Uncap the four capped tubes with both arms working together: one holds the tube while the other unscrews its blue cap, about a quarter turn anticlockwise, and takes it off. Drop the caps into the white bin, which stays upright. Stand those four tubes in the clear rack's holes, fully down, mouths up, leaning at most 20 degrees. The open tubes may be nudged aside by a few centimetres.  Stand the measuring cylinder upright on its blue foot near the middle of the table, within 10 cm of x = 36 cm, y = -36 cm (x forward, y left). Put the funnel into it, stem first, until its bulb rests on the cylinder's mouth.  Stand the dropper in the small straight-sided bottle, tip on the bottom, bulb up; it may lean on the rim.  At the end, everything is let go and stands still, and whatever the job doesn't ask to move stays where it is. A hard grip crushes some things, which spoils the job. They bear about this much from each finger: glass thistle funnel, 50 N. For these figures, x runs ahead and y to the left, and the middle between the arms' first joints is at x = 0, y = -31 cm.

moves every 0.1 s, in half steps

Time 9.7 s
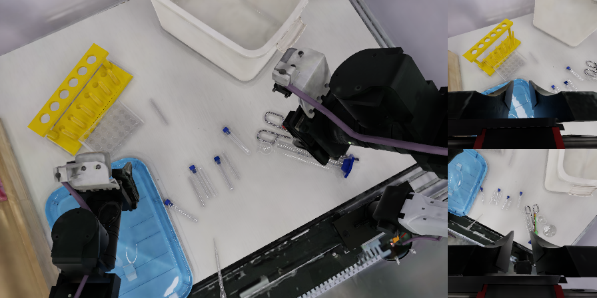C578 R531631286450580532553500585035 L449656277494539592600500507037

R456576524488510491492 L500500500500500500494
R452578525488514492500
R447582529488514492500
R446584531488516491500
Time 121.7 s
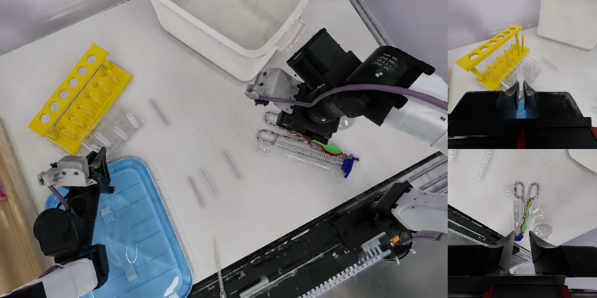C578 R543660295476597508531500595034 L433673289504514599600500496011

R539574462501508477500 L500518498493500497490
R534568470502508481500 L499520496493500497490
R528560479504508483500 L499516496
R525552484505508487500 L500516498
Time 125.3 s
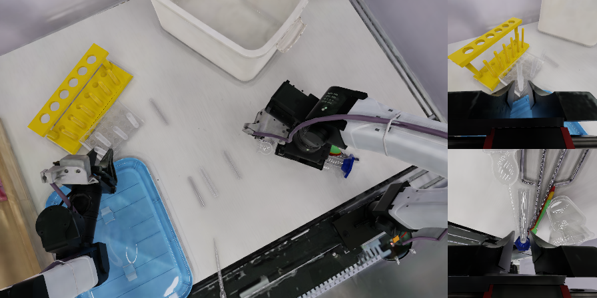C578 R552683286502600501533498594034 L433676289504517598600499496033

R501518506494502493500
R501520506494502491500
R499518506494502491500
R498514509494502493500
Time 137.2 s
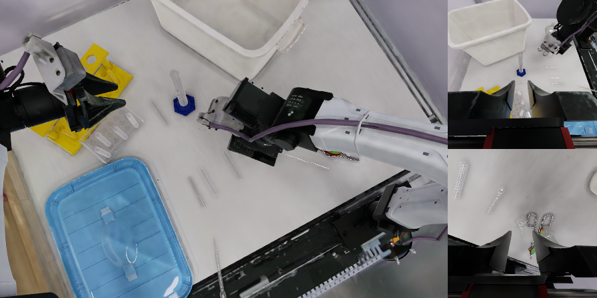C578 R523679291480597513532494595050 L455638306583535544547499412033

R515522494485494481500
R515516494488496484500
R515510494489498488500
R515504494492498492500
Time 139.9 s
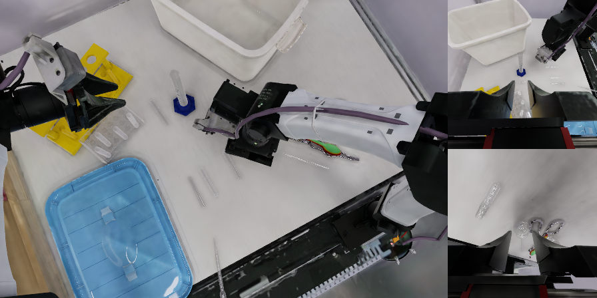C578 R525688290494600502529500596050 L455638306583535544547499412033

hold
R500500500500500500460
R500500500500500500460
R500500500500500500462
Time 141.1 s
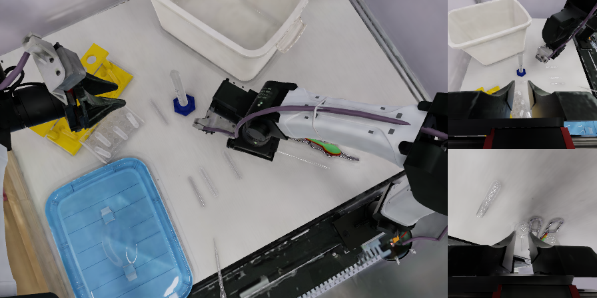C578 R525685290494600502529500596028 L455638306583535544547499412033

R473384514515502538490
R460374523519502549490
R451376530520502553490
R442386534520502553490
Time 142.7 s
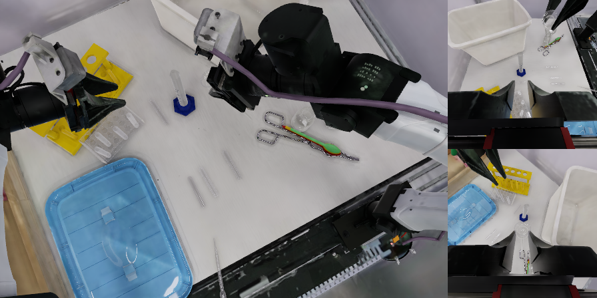C578 R495631308420551531534496594028 L455638306583535544547499412033

R442356534524502562490
R437342537526502570490
R449362530524502558490
R447358530524502560490
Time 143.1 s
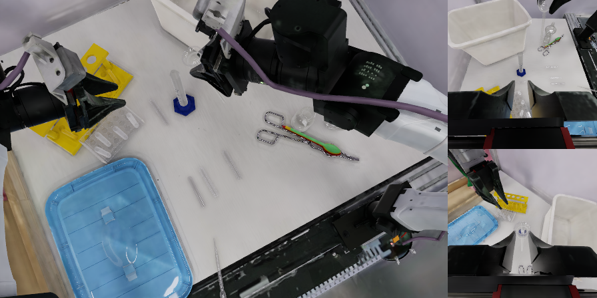C578 R489620311412533535535496593028 L455638306583535544547499412033

R446356531524502562490
R440366534525502564490
R441382536524502562490
R458412524519500549490
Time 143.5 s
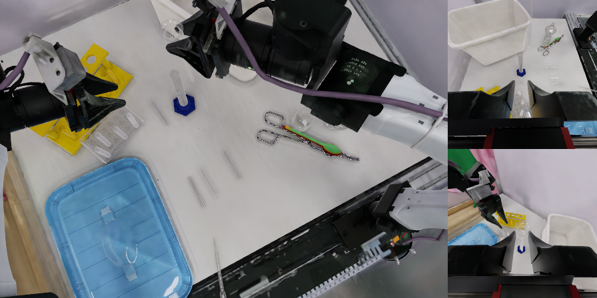C578 R481608316408510537537496593028 L455638306583535544547499412033

R474436514515500538490
R491454504510500526490
R496472501506500519490
R498492498503500514490
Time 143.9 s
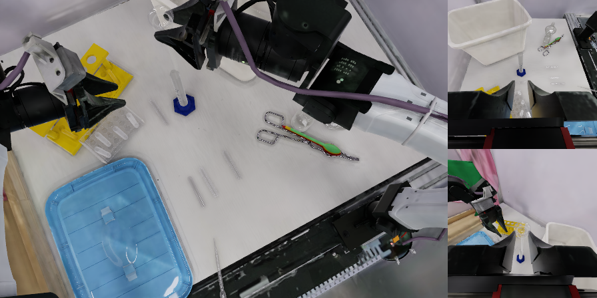C578 R478604317407500538537496593028 L455638306583535544547499412033

R498494498503500512490
R498490500503500512490
R498484500503500512490
R498482500503500512490
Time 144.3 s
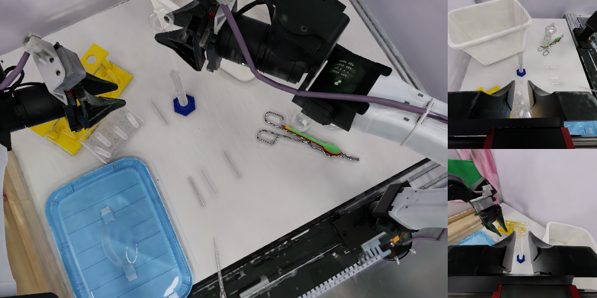C578 R478605317407500537537496593028 L455638306583535544547499412033

R498484500502500510490
R498486500502502510490
R500488500502502510490
R500490500502502508490
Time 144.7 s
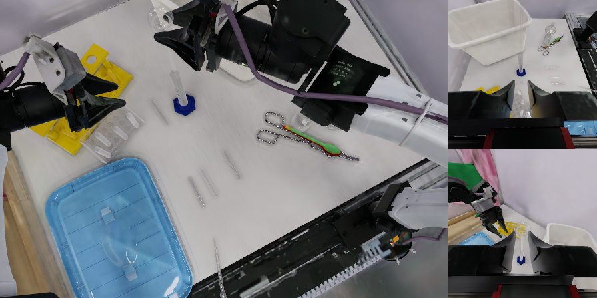C578 R478604317407498537537497593028 L455638306583535544547499412033

R500490500
R500488498
R500492500
R502496498
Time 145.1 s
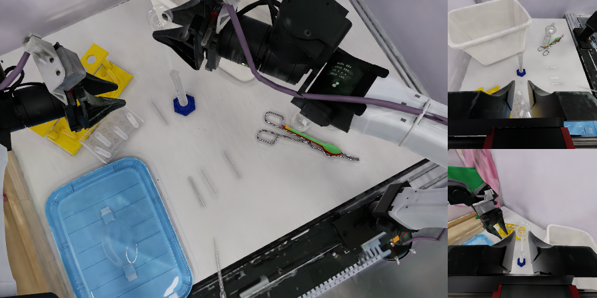C578 R478603317407495537537497593028 L455638306583535544547499412033

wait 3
R500508500500500498490
R498516502497500497490
R497526503497500495490
R493534504496500493490
R491540504494500491490
R489544507494500491490
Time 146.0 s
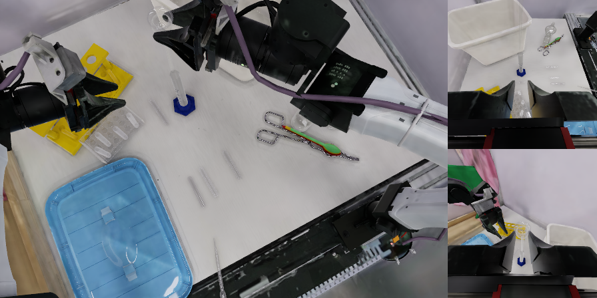C578 R478604318407496538538497593028 L455638306583535544547499412033

R488550509493500489490
R488554511493500489490
R490560509494500493490
R491566506497500497490
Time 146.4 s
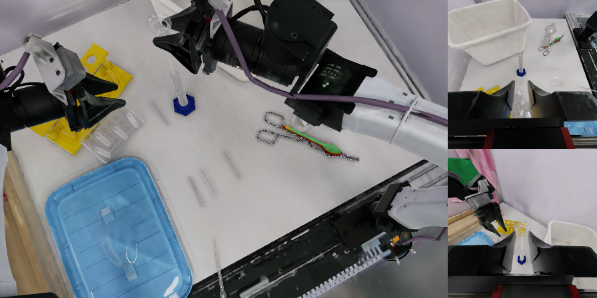C578 R477611318407500538538498593028 L455638306583535544547499412033

R493578504
R493582506
R493584506
R493580506
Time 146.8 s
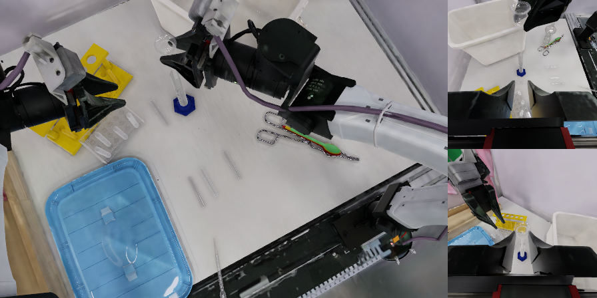C578 R477625318407503538538499593028 L455638306583535544547499412033

R493574504503500505490
R493564504503500505490
R495546503504500507490
R495534505504500507490
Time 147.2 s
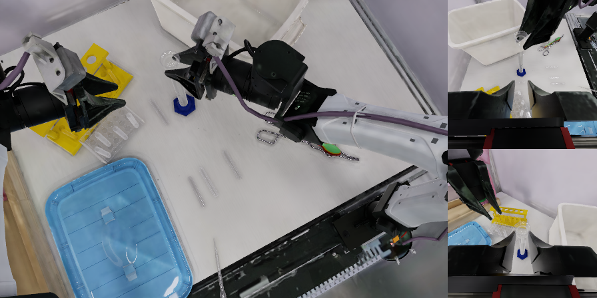C578 R477636318407503538538499593028 L455638306583535544547499412033

R495526503504500507490
R495526503503500505490
R497528503
R498528502
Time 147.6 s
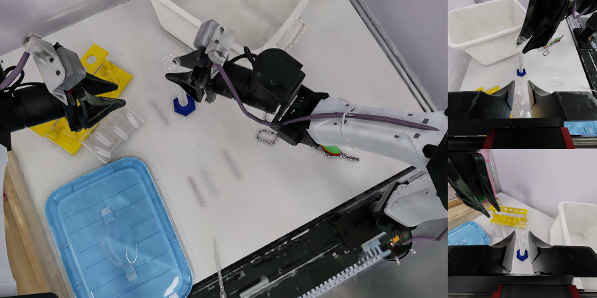C578 R476640318407501538538499593028 L455638306583535544547499412033

R498524502500500500490
R498524502
R498526502499500496490
R498530502
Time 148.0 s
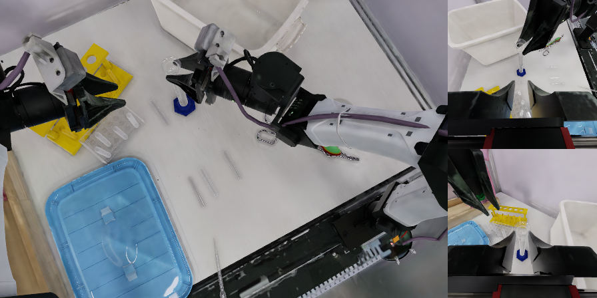C578 R476641318407500538538499593028 L455638306583535544547499412033

R498528502
R500524500
R500518500
R500514502
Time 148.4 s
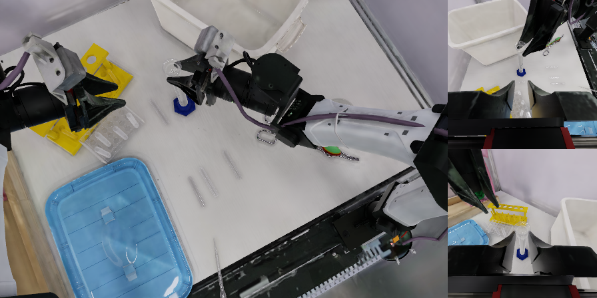C578 R476643318407501538538499593028 L455638306583535544547499412033

R498512502
R498512502
R498512502
R500510502
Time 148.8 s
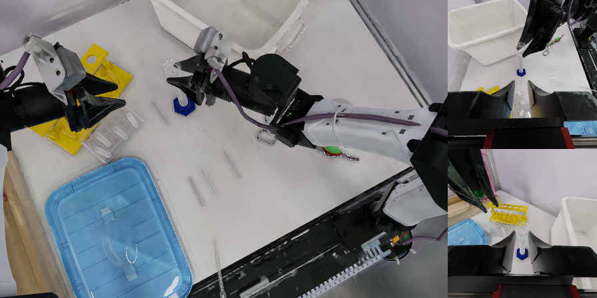C578 R476644319407502538538499593028 L455638306583535544547499412033

R500506500
hold
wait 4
R500500500500500500532
R500500500498500500531
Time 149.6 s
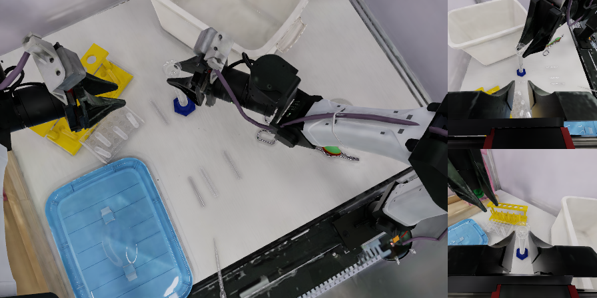C578 R476645319407502538538499593042 L455638306583535544547499412033

R500500500498500500529
hold
hold
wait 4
R528498487502498498500
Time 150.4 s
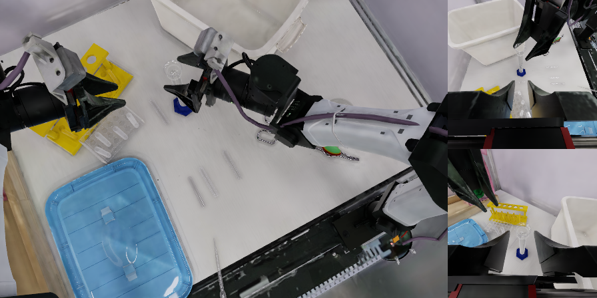C578 R476644319407502538538499593058 L455638306583535544547499412033

R554494475503496495500
R559490472505494495500
R551474455514486491500
R539478436525474482500
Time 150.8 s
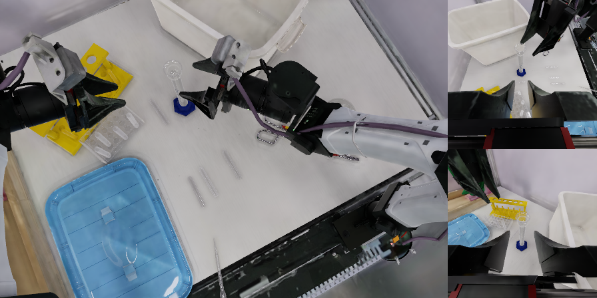C578 R484644315407504537537496593058 L455638306583535544548499412033

R527500438520474479500
R519518424520470473500
R511530415523468468500
R509532422518472471500
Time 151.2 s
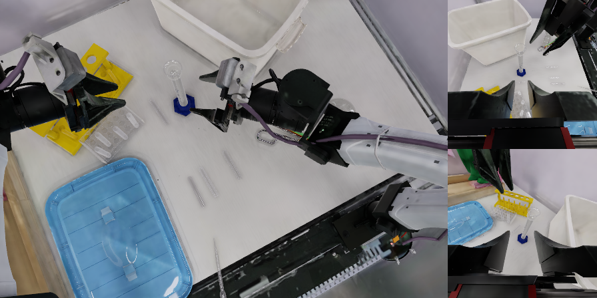C578 R487645306404511528526483595058 L455638306583535544548499412033

R509528416521468468500
R511528415523468468500
R511526430520474473500
R510532420522470470500
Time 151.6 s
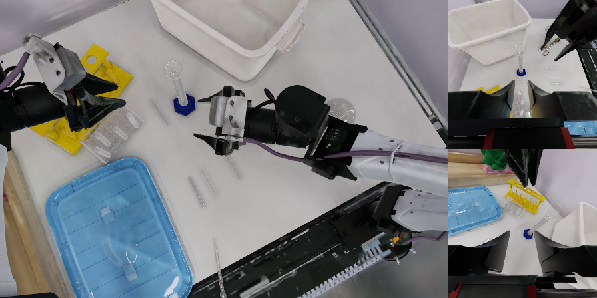C578 R488647295403519517511471595058 L455638306583535544548499412033

R512538417523468466500
R513534433518474471500
R514532425521472468500
R515530423525472468500
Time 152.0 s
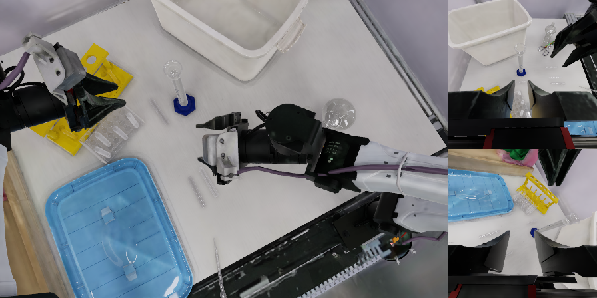C578 R488652284405531506494462592058 L455638306583535544548499412033

R513522440520478473500
R513518431522476472500
R512514436526476471500
R511512424532470468500
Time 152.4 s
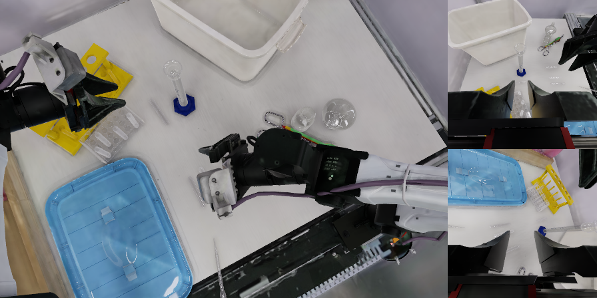C578 R490658275410543500479457588058 L455638306583535544548499412033

R509508412534466468500
R511508415533466466500
R515514421535468463500
R517518422534468461500
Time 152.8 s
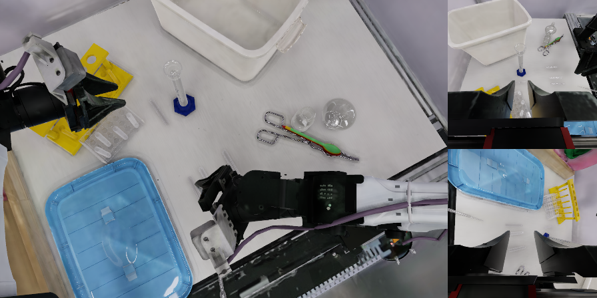C578 R490660258419558490454449573058 L455638306583535544548499412033

R519528422536468459500
R524532425536470459500
R524530427536470459500
R525526429536470459500
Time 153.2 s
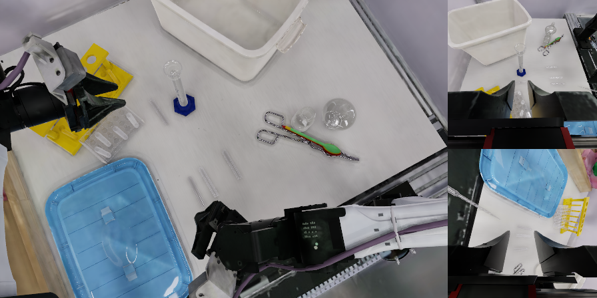C578 R491665244433573487434449555058 L455638306583535544548499412033

R525522429536470459500
R527522428536468459500
R529522430536468459500
R532522433536468459500
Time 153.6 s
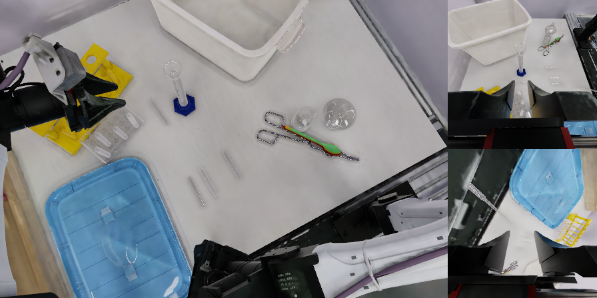C578 R492669230449585489418455535058 L455638306583535544548499412033

R532522435536468459500
R535522437538468459500
R537522438538468459500
R540524442539466456500
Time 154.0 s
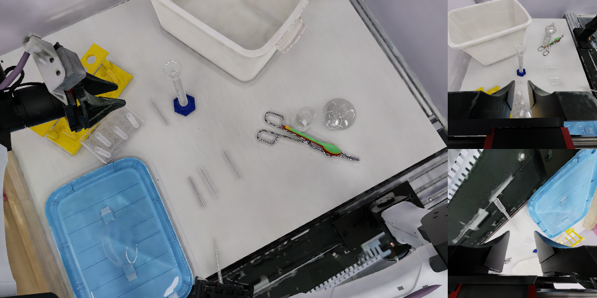C578 R494673216465594496407466514058 L455638306583535544548499412033

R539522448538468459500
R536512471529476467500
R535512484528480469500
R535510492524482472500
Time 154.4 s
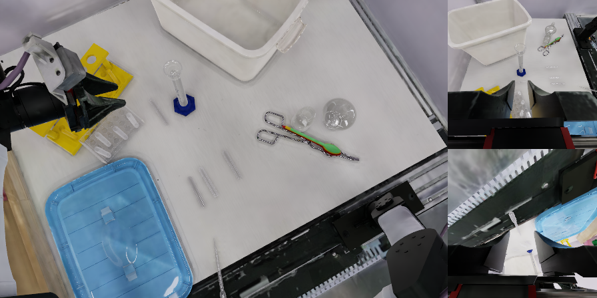C578 R496678208478597503403478498058 L455638306583535544548499412033

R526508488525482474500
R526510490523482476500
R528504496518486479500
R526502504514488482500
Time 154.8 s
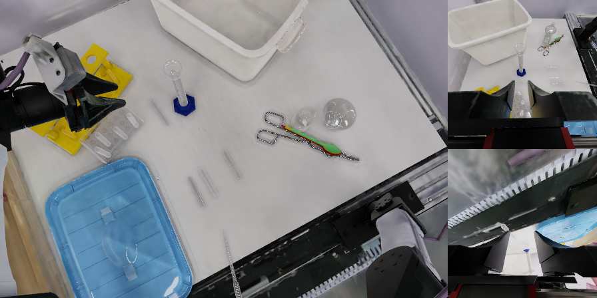C578 R497681204484598509402485491058 L455638306583535544548499412033

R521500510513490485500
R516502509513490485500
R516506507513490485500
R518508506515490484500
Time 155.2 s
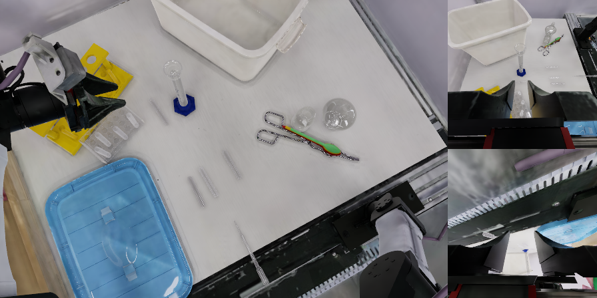C578 R498683204487599511401488488058 L455638306583535544548499412033

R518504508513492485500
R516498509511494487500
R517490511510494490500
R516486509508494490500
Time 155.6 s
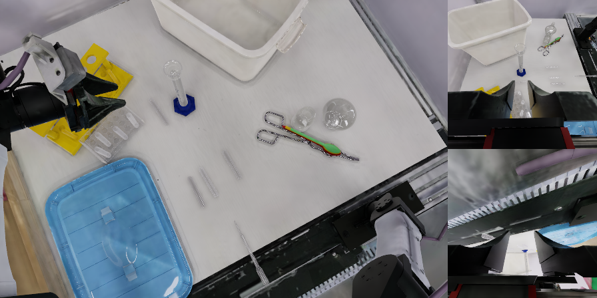C578 R497685204489599513401491487058 L455638306583535544548499412033

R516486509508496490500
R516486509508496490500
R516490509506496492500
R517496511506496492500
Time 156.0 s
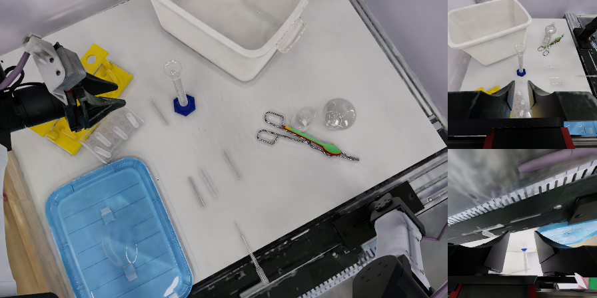C578 R498684204490599514401492485058 L455638306583535544548499412033

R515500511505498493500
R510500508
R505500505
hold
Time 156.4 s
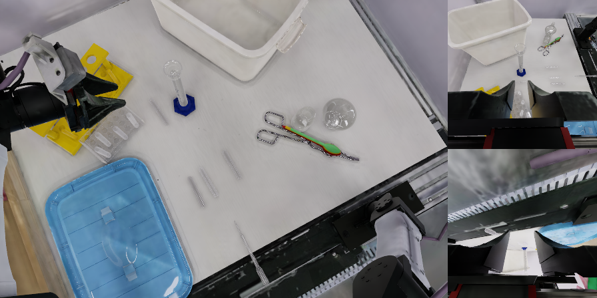C578 R500683205493598516401495484058 L455638306583535544548499412033

hold
hold
R516500509500490502482
R535500519500480502482
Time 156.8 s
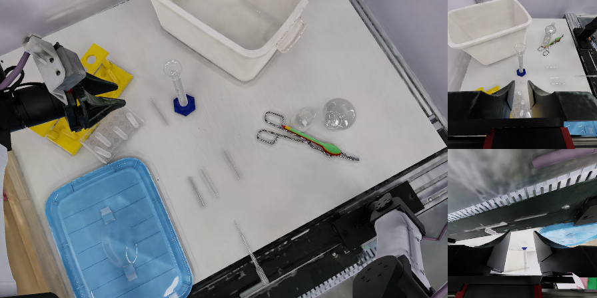C578 R501685206494598517402497482047 L455638306583535544548499412033

R559494534501468504487
R561476533496462509500
R533468517491468514500
R521472510489472517500
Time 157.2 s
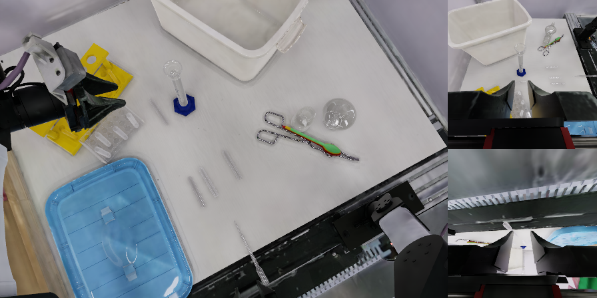C578 R513683213494598518405500467040 L455638306583535544548499412033

R516486509489476517500
R526496515494478512500
R524490513494482512500
R506486501492486512500
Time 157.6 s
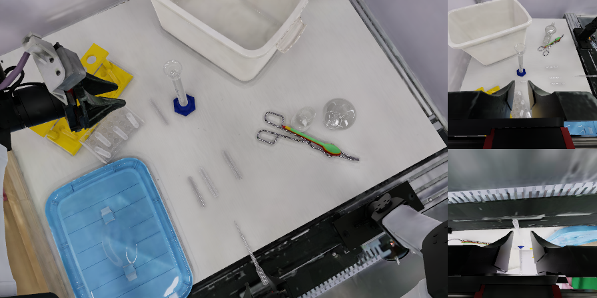C578 R518683216490598516409498458040 L455638306583535544548499412033

R504490501492490512500
R504492501494492510500
R507494505494492510500
R507492503494492510500
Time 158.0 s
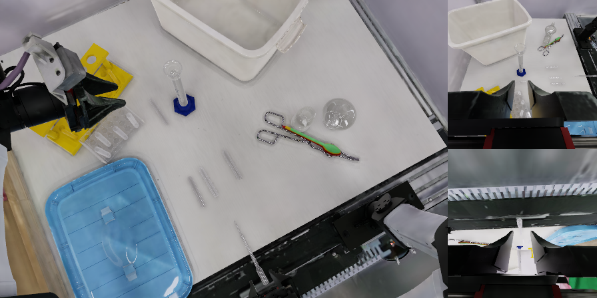C578 R521683218488598515411496455040 L455638306583535544548499412033

R507492503494494510500
R507492503494494510500
R504494501494496508500
R500494500495496507500
